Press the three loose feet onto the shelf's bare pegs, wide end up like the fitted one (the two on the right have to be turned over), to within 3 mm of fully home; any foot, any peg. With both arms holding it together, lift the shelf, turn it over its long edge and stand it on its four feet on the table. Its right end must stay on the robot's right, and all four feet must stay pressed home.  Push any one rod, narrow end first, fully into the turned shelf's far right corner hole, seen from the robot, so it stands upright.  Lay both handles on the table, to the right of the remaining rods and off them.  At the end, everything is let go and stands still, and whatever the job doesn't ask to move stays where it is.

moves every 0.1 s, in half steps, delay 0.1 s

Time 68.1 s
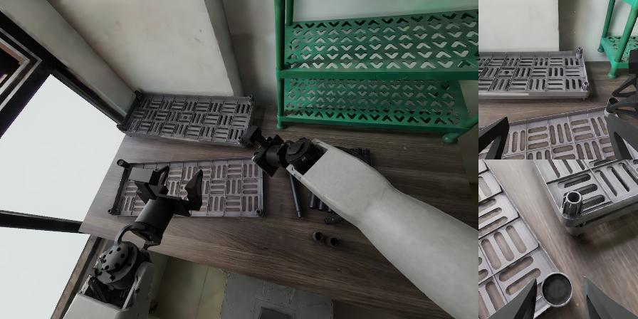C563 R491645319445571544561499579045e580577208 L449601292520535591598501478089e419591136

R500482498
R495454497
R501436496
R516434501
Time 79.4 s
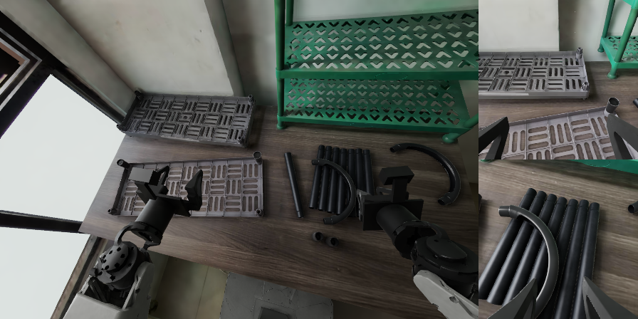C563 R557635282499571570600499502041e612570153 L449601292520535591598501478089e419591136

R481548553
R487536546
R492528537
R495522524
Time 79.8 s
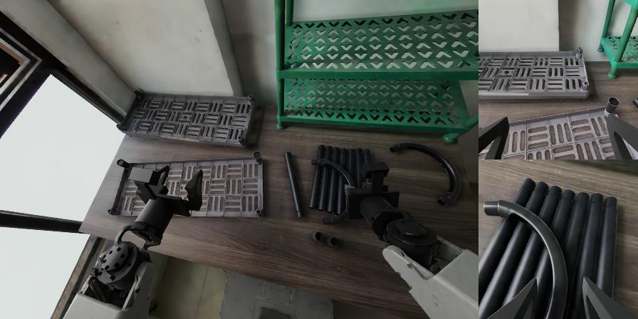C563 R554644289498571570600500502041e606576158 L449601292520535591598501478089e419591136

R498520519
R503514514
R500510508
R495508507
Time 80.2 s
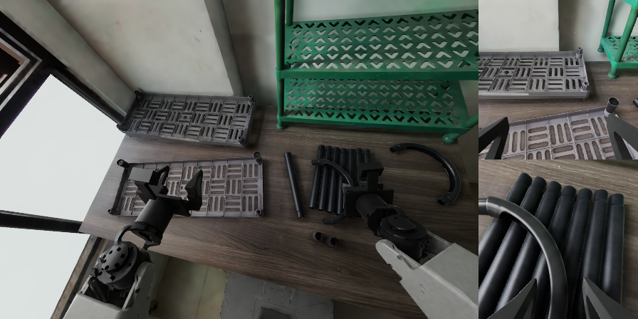C563 R556649290499571570600499502041e604577160 L449601292520535591598501478089e419591136

R495508507
R495504507
R497498507
R499496506502500500460
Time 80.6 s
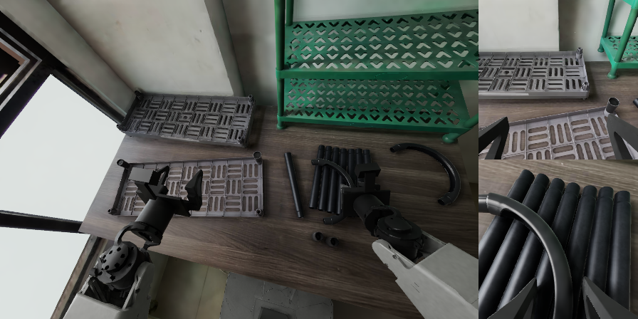C563 R554650290499571570600500502041e603578160 L449601292520535591598501478089e419591136

R501496506502500500460
R499496504502500500473
R499496504500500500477
R501498504500500500477
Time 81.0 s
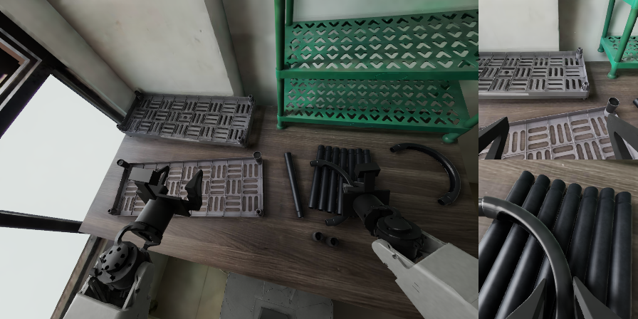C563 R554650291498571571600500502024e603578161 L449601292520535591598501478089e419591136

R499496504502500500477
hold
hold
hold
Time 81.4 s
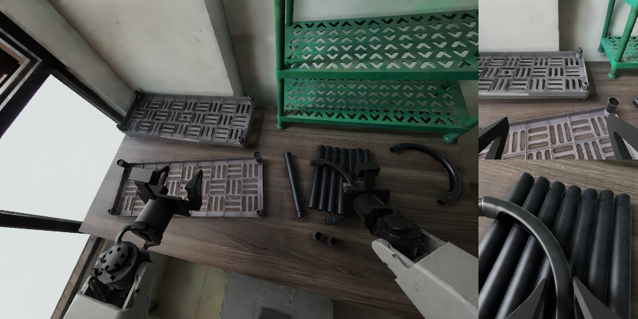C563 R554649291499571571600499502024e604577161 L449601292520535591598501478089e419591136

hold
R500474500
R502450500
R510442490
R531448483
R565474459498504498490
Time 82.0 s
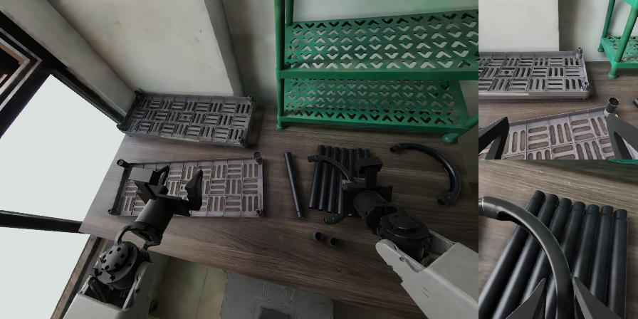C563 R556637291498569572600500503024e609573157 L449601292520535591598501478089e419591136

R584500435
R604516414496504499490
R613518408
R578514436
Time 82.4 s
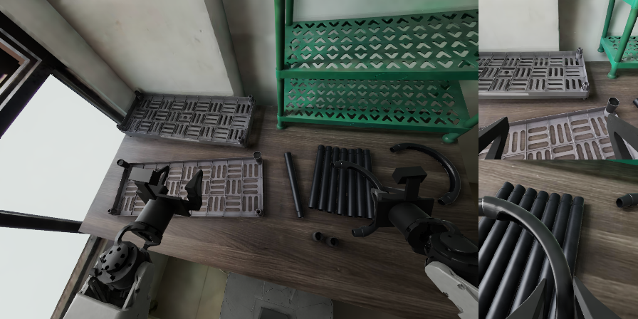C563 R575639276500571571600499500024e618563148 L449601292520535591598501478089e419591136

R579508438498504498490
R586504432
R566504445
R586516432495504495490
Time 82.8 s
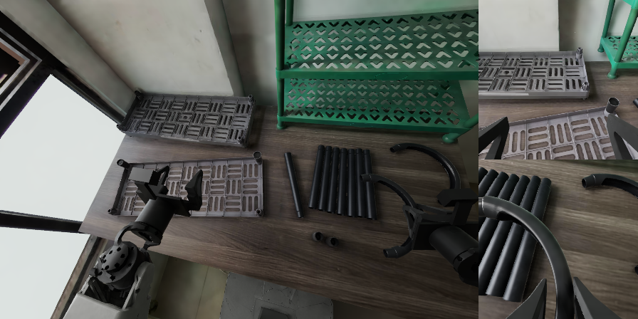C563 R589640266502571571600499498024e626550140 L449601292520535591598501478089e419591136

R589508431
R582508435500502500490
R584520435497504495490
R555540459
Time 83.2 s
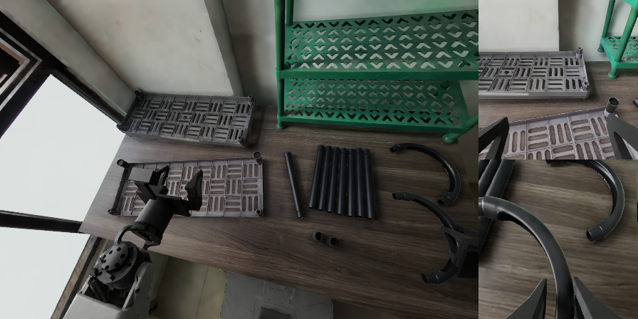C563 R603641256504570571600498496024e631542135 L449601292520535591598501478089e419591136

R522554477
R504556491
R496552493
R495540497
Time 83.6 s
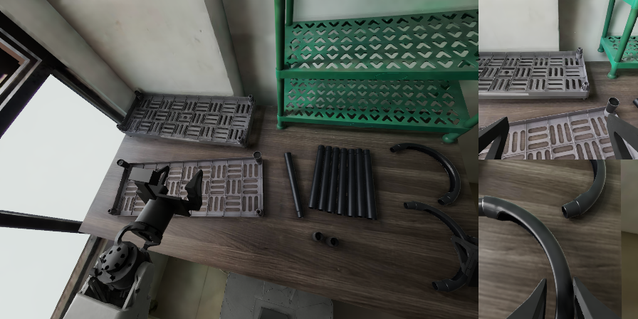C563 R606652253504571570600499496024e629544134 L449601292520535591598501478089e419591136

R498530502
R499514506
R499502504
R500498502500500500519
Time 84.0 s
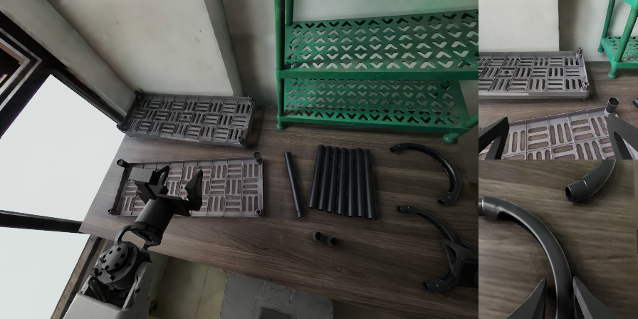C563 R606655253504571570600499496024e627547134 L449601292520535591598501478089e419591136

R500500502500500500519
R502500502500500500517
hold
hold
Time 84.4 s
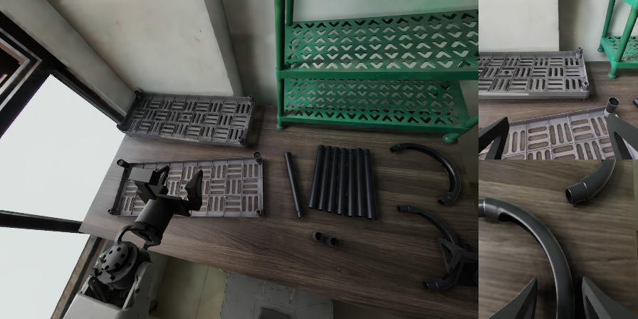C563 R606655253504571570600499496041e628546134 L449601292520535591598501478089e419591136

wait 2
R500472500
R500444500
R491422496
R497414497
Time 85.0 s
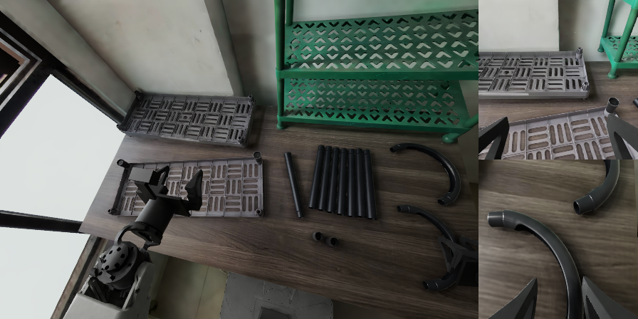C563 R604643255503570572600500496041e631541134 L449601292520535591598501478089e419591136

R463444488498486498505
R427468485498474500505
R395486488498464500500
R368496484498460500500
